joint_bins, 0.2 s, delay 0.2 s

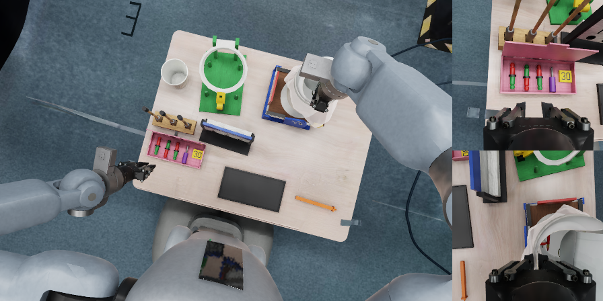R joints 65 76 -125 87 77 -25 -43, 499 -151 273, -4 0 -100, 100 -7 -4, 8. L joints 68 8 22 -132 -106 6 -22, 209 271 127, 26 -25 -93, 0 -97 26, 26. Camera 273 36 1138, 4 1 -100, 26 -97 0

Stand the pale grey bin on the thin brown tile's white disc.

118 129 128 124 127 131 133 0 128 128 128 128 128 128 128 64
